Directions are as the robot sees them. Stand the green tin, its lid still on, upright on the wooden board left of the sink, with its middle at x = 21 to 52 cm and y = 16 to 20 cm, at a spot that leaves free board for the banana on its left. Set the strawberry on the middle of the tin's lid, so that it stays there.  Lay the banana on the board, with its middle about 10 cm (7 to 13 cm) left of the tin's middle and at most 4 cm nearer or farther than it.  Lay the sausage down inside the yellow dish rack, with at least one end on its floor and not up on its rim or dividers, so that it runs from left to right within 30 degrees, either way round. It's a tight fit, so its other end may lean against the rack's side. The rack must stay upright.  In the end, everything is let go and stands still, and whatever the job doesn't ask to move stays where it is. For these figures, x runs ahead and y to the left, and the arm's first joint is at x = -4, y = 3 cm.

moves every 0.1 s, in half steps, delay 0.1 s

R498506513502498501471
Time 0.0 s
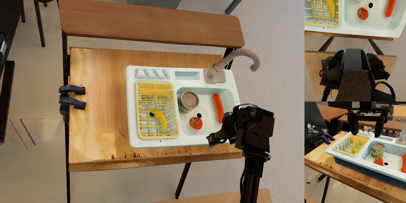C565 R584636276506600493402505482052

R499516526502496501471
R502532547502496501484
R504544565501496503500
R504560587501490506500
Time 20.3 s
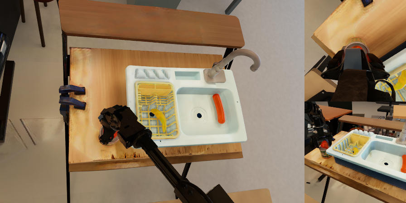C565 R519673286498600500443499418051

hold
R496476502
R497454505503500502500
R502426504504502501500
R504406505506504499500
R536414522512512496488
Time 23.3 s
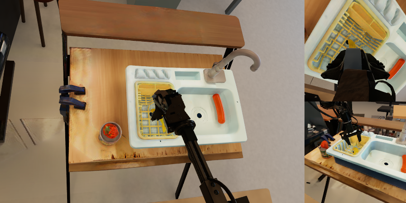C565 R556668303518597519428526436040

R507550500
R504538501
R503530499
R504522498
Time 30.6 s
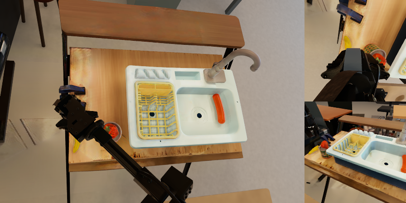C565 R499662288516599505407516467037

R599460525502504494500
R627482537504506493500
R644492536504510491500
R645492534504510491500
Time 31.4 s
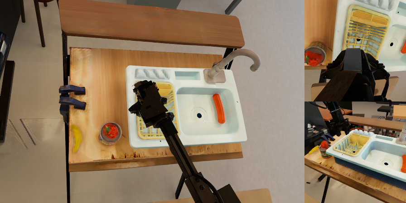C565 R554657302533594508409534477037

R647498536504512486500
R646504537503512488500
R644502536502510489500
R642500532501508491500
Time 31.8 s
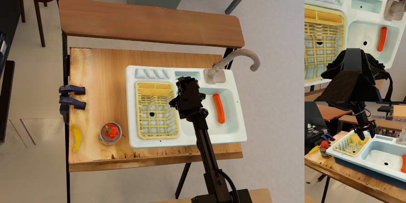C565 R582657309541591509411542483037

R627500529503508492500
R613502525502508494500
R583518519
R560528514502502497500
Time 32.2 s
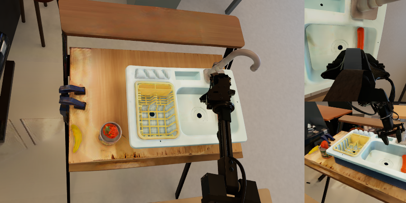C565 R601658313545589508412545487037

R536530504499500497500
R518526498496498499500
R506514499
R500504500
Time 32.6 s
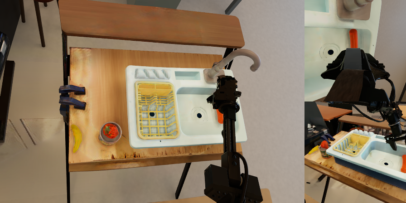C565 R606662314546589508412546487037

hold
hold
R506512502
R511524502
R519544501499502502500
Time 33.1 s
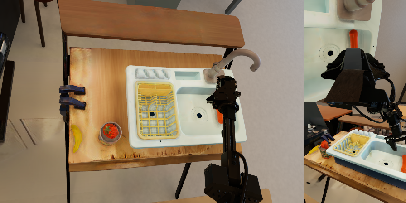C565 R607664315546588509412547487037

R528558502500506500500
R529560500
R526556498
R520542499
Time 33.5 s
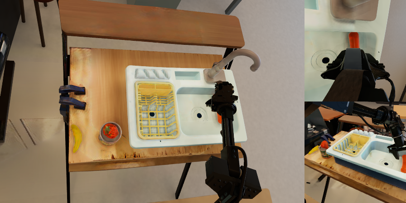C565 R612675316546588509413547488037

R514532500
R510522499
R508516498
R506512499500500500488
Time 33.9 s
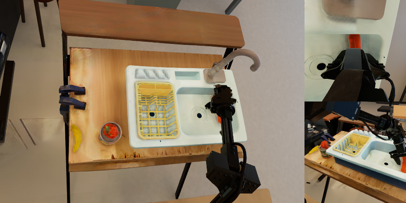C565 R614680316546588508412547488037

R504512498499500502488
R501506498500500500469
R500504500500500500475
R500502500500500500480
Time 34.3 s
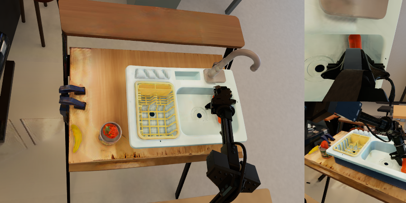C565 R615681316546588509413547487022

R500500500500502500480
R500502500500502500480
R490484501
R480464501500498500490
R475438505
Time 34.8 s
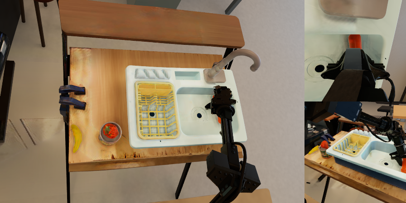C565 R615681315546588507412547488022

R475422505502498501490
R474420507506496502490
R474422507506498502490
R482444502
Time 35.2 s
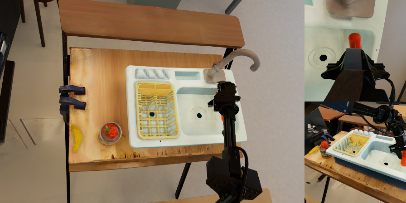C565 R611668314546588506412547487022

R487460506
R491478503
R491486503
R492490504
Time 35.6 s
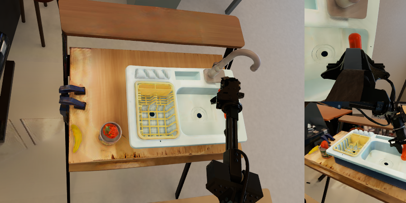C565 R610665314546588507413547487022

R493490503
R492492502
R493490503
R496492502
R497496501
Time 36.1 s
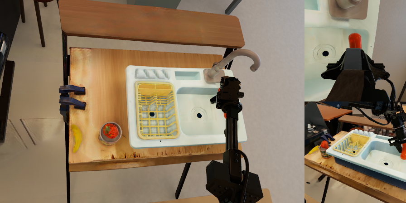C565 R610664315546589508412546487022

hold
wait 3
R487504494502506501490
R474506485501512503490
R442500478509522504490
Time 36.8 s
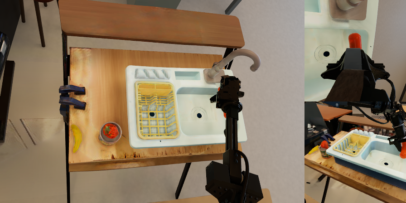C565 R608662315546589508412546491022

R420496473517532507490
R405488473525544509490
R403486472531556511490
R411488474533560512490
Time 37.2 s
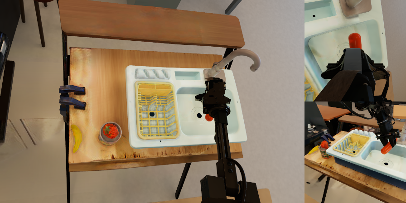C565 R591660310543590510413538532022

R417490476534560513490
R418490474534560513490
R415490472533560512490
R410488473531552508490
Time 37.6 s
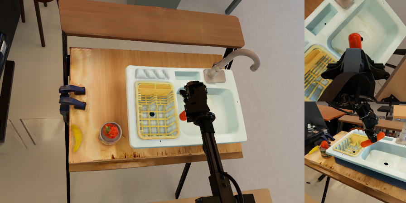C565 R574657305539591515438515577022

R403488472527544506490
R416514478518528505490
R432538486509514501490
R463562490501506498490
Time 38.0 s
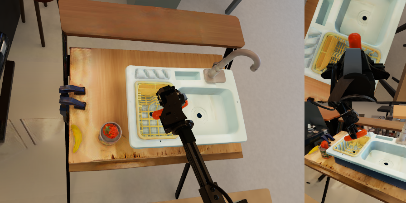C565 R557657300538591518461498592022

R483570496
R501566496497500501490
R508552498498504503490
R507542497493504510490
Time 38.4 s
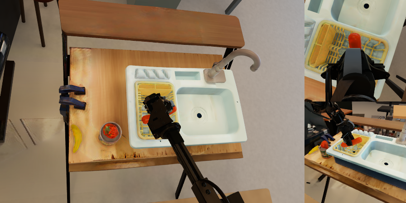C565 R554668300536592518460497592022

R504542498489502517490
R507536497489504517490
R508534496491504513490
R506526502491502521490
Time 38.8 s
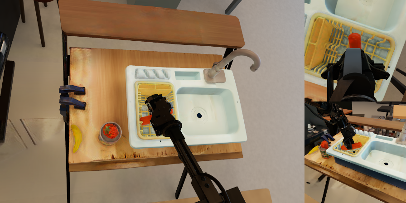C565 R554673300526596513462498592022

R504520505489502531490
R508516506491506528490
R509520501491504518490
R508514503494504508490
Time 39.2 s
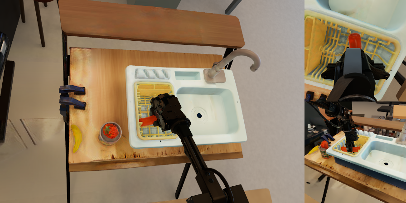C565 R554676299508600505462498593022

R506508502
R506506502
R505504503
R503504502
R505504503
R504504501
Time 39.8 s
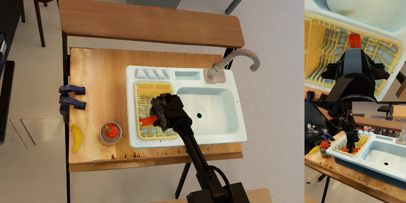C565 R554677300507600504463499593022

hold
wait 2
R500500500500500500515
R500500500500500500515
R500500500500500500511
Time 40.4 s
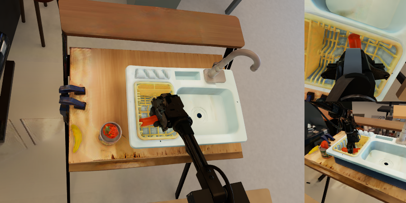C565 R555677300507600504463499593034

hold
hold
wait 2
R500480500
R498460499502500501500
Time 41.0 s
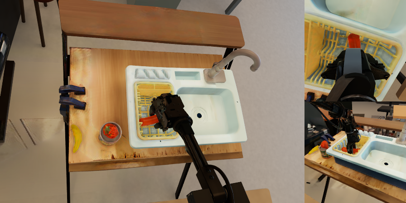C565 R555677300507600504464499593035

R499438497
R501426496
R501410498
R500404500
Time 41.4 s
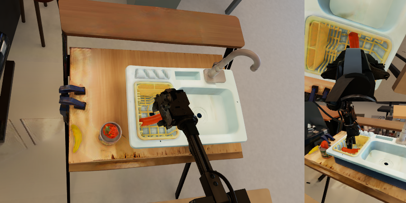C565 R555665299507600502464501593035

R500416500
R500428500
R501450498
R501466498
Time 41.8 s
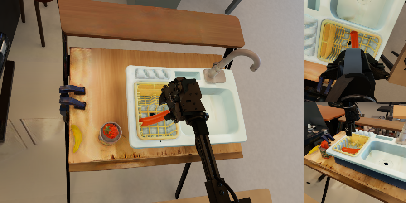C565 R554651300507600504464499593035

R501482496
R501492496
R499494497
R501494496
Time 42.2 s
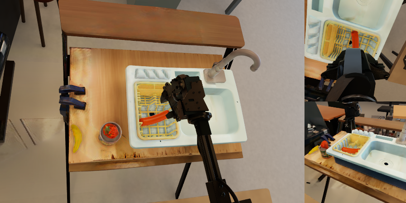C565 R554650300507600504464499593035

R501494496
R499494497
hold
hold
hold
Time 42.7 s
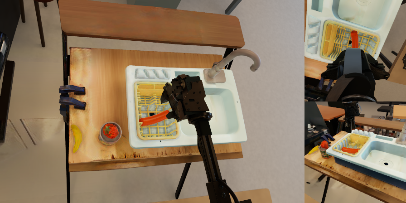C565 R555649299507600503464499593035

hold
hold
hold
hold
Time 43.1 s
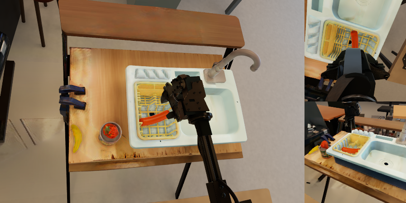C565 R555649299507600503464499593035

hold
hold
hold
hold
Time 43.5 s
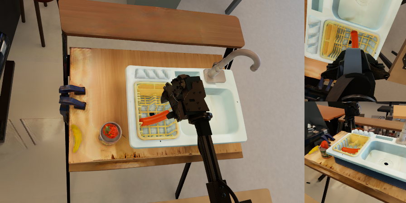C565 R555649299507600503464499593035

hold
hold
hold
hold
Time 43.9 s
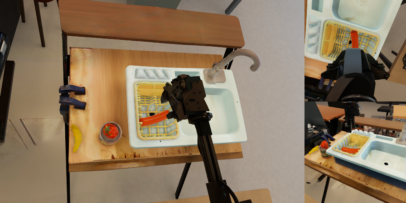C565 R555649299507600504464499593035

done
